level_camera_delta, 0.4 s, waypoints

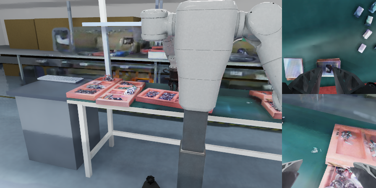R 752 297 1042, -6 61 79, 100 0 7, 79. L 239 448 1364, 2 100 3, 86 0 -50, 16. Camera 464, 0 32 95, 100 0 0

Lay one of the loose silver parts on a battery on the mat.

L501495499500500500498
